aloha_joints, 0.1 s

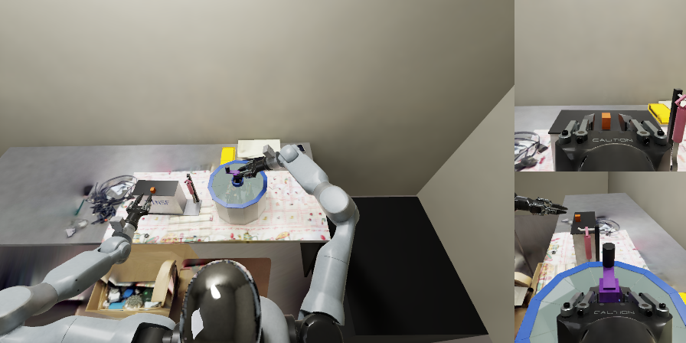R joints -138 -68 87 48 90 -2 -59, 689 15 256, 15 83 -54, 98 -18 0, 30. L joints 89 17 -25 -104 -101 -28 -9, 603 439 240, 98 -9 -20, -9 -100 0, 39. Camera -51 -62 1164, 64 -2 -77, -5 -100 -2
[1.551, 0.305, -0.432, -1.822, -1.760, -0.494, -0.156, 0.39, -2.401, -1.179, 1.513, 0.829, 1.572, -0.030, -1.031, 0.30]

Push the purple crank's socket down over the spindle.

[1.551, 0.305, -0.432, -1.822, -1.760, -0.494, -0.156, 0.40, -2.409, -1.176, 1.512, 0.832, 1.570, -0.023, -1.025, 0.00]
